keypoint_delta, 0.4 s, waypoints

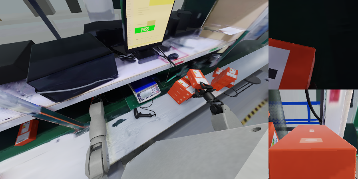R 532 480 398, -15 0 99, 1 -100 0, 53. L -399 773 458, -24 70 67, 94 0 35, 0. Base. Head -29 54. Camera 791, 0 81 59, 100 0 0

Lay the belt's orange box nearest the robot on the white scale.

R554499511485487498484513497 L487499505489501497490501495 B500500500
